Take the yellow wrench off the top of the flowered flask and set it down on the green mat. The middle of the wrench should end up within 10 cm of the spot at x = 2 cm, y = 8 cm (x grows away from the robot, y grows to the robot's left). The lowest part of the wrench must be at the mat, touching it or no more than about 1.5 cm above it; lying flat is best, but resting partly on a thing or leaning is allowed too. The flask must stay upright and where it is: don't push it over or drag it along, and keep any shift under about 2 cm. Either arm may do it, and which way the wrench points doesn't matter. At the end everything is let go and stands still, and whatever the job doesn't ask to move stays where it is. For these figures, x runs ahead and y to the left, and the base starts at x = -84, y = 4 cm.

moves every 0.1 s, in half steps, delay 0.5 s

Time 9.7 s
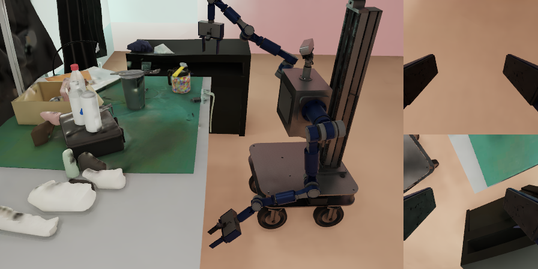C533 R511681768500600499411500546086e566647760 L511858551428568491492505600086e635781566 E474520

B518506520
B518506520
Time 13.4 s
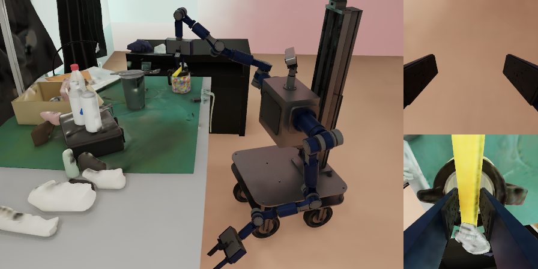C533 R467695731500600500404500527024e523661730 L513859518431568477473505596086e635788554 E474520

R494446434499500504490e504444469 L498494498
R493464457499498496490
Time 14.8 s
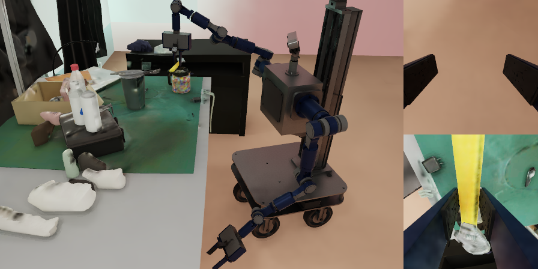C533 R465680713500600500404500526024e525640724 L513857517431568477473505596086e625768560 E474520

hold
hold
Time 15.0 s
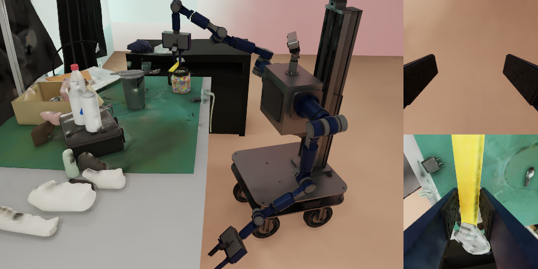C533 R465681714500600500404500527024e525641724 L513858517431568477473505596086e625768560 E474520

hold
hold
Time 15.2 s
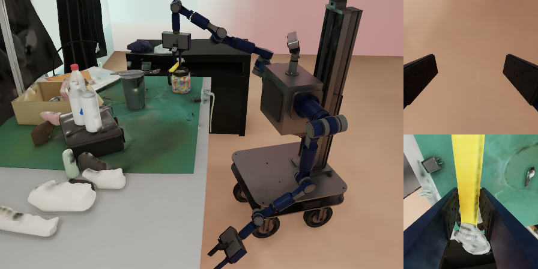C533 R465681714500600500404500527024e525641724 L513858517431568477473505596086e624768560 E474520

R500506471
R500514443
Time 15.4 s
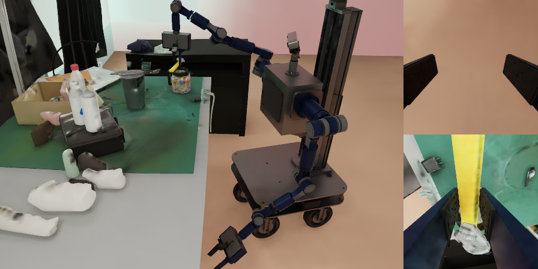C533 R465681714500600500404500527024e524641724 L513858518431568477473505596086e624768560 E474520

R500518433
R500510459
R498512460 Le491490504
R497518444
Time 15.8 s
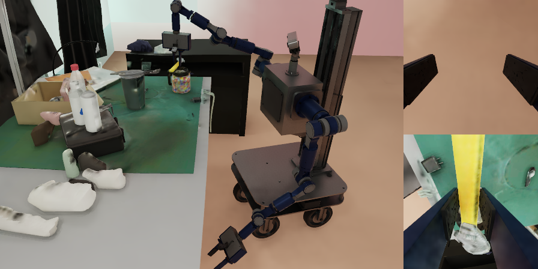C533 R465681712500600500404500527024e525642722 L513858518431568477473505596086e624768560 E474520

R499522435
R500512461 Le487488507
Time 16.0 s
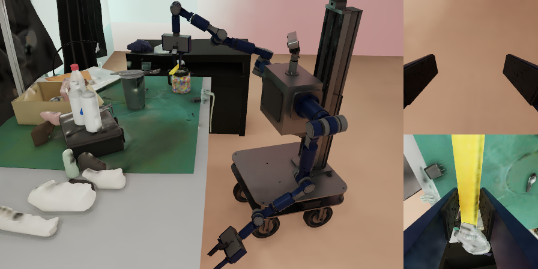C533 R465683705500600500404500527024e525642719 L513858518431568477473505596086e624768560 E474520

R498526470 L502504500
R496544460 L500504502
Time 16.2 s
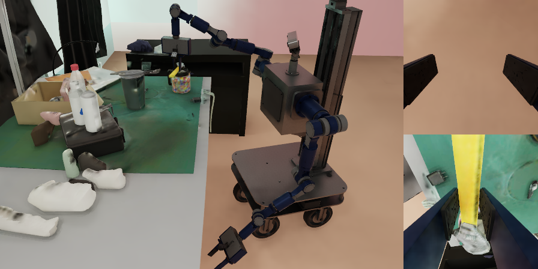C533 R465684701499600500404499527024e525643716 L514859518431569477473505596086e623767561 E474520

R497552456
R499534474e486570444 L500506500e484488503
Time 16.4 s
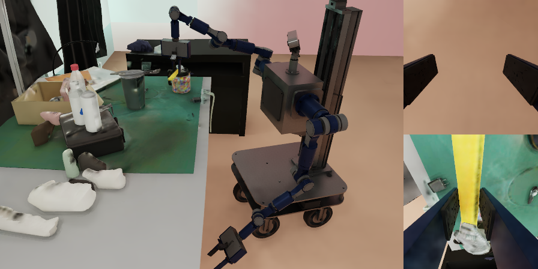C533 R465687694500600500404500527024e525644713 L513858518431569477473505596086e622766561 E474520

R496540491e483592436 Le487484505
R496562493 L500494500
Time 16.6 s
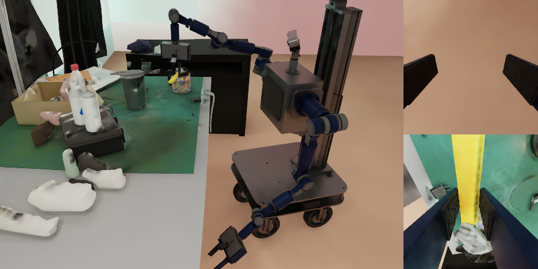C533 R464689691499600500404499527024e524645711 L513858518431569477473505596086e622766562 E474520

R494568491 L498498500
R497540495
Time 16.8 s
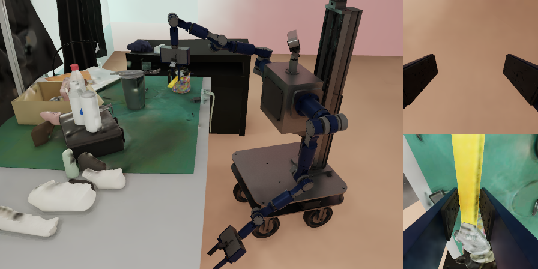C533 R464695686501600500404501526024e523650707 L512857519430568477473505596086e622766562 E474520

R498542500
R495560503
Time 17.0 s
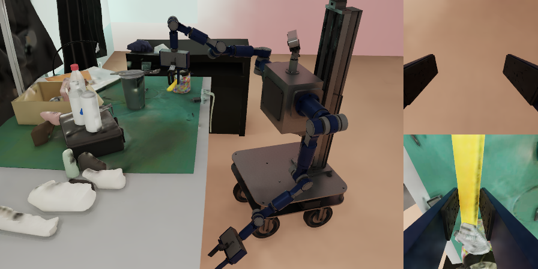C533 R463698685499600499404499527024e522659701 L514860517432569477473505596086e621765562 E474520

R495570503
R496542501
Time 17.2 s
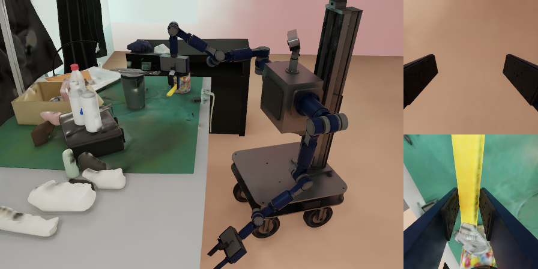C533 R463706684500600500404500527024e521666698 L513858518431568477473505596086e621765562 E474520

R496534501
R495544503
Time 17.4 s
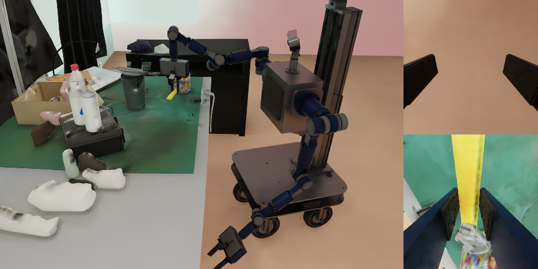C533 R462709684499600499404499527024e521672696 L513858518431568477473505596086e621765562 E474520

R498538502
R500524500
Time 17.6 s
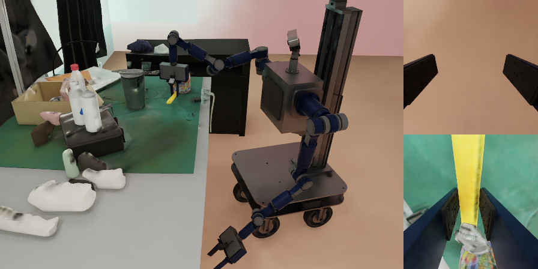C533 R462718684500600500404500527024e521677694 L513858518431568477473505596086e621765562 E474520

R500512500
R500508500
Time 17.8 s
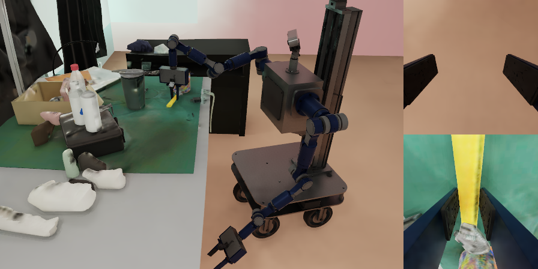C533 R461720685500600500404500527024e521681694 L513859518431568477473505596086e621765562 E474520

R500504500500502500524
R500500500500502500524
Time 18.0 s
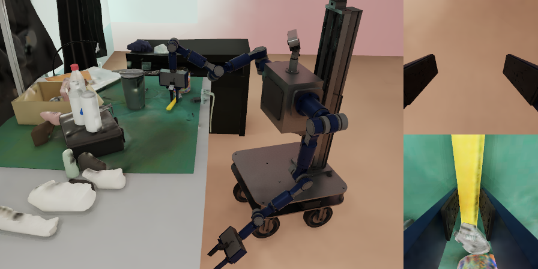C533 R461726685501600500404501527024e521685693 L513859518431568477473505596086e621765562 E474520

R500498498500500500513
hold
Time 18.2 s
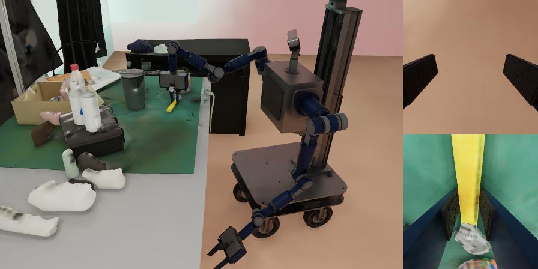C533 R461727685501600500404500527024e521686693 L513859518431568477473505596086e621765562 E474520

hold
hold
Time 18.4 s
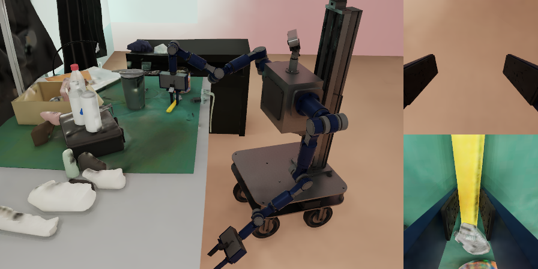C533 R461727685500600500404500527034e521686693 L513859518431568477473505596086e621765562 E474520

R500464500
R500428500
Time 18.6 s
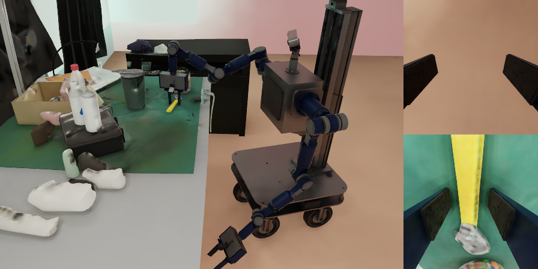C533 R461727685500600500404500527046e522686693 L513859518431568477473505596086e621765562 E474520

R514406507
R529398512
R518442509e497468513
R502484502e496494509
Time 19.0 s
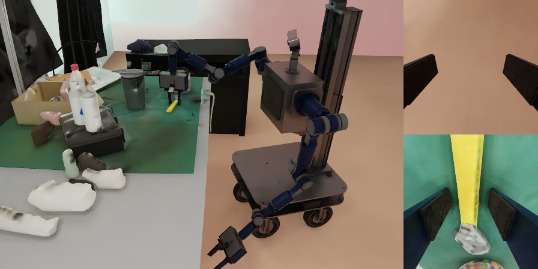C533 R461725684501600500404500527046e521683693 L513859518431568477473505596086e621765562 E474520

hold
hold
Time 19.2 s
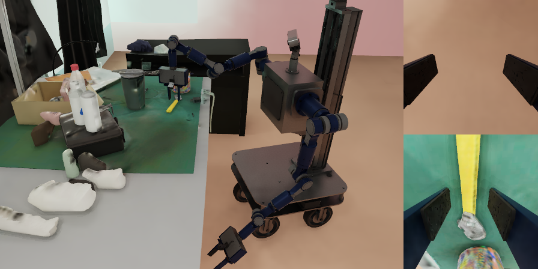C533 R464712685500600500404500527046e521675695 L513859518431568477473505596086e621765562 E474520

hold
hold
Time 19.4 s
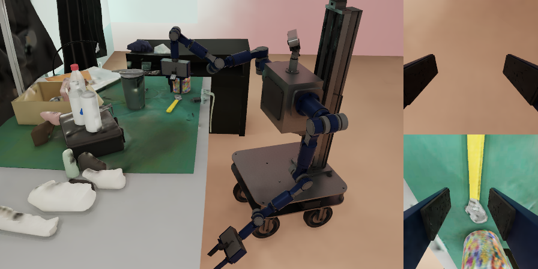C533 R465707686499600500404499527046e521673696 L513859518431568477473505596086e621765562 E474520

hold
hold
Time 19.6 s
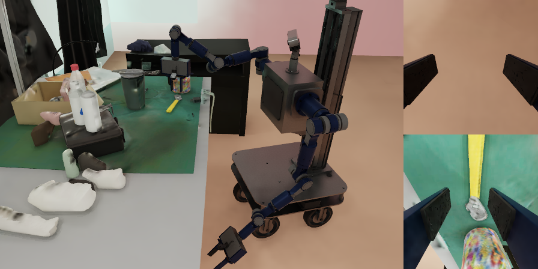C533 R465707686500600500404500527046e521672696 L513859518431568477473505596086e621765562 E474520

hold
hold
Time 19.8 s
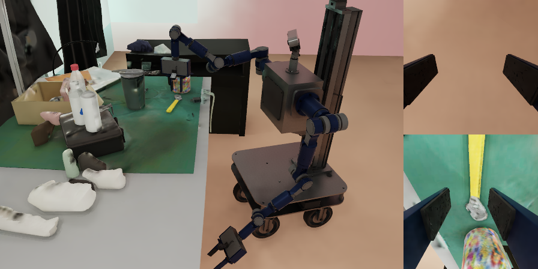C533 R465707686500600500404500527046e521672696 L513859518431568477473505596086e621765562 E474520

hold
hold
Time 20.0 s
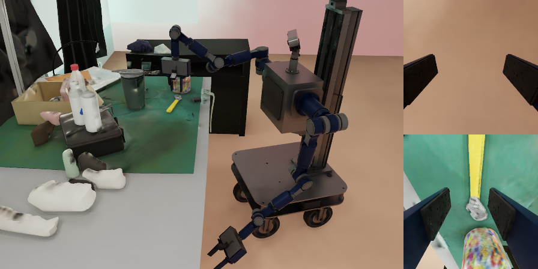C533 R465707686500600500404500527046e521672696 L513859518431568477473505596086e621765562 E474520

hold
hold
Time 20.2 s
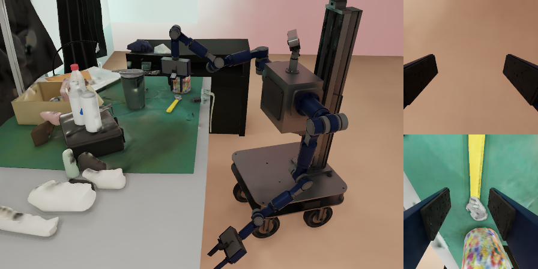C533 R465707686500600500404500527046e521672696 L513859518431568477473505596086e621765562 E474520

hold
hold
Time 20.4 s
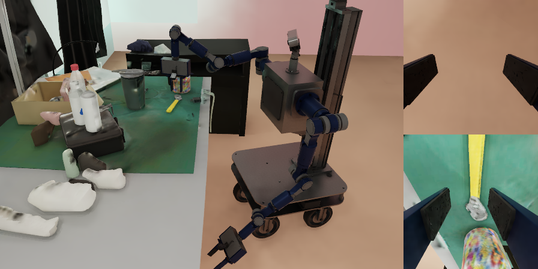C533 R465707686500600500404500527046e521672696 L513859518431568477473505596086e621765562 E474520

done
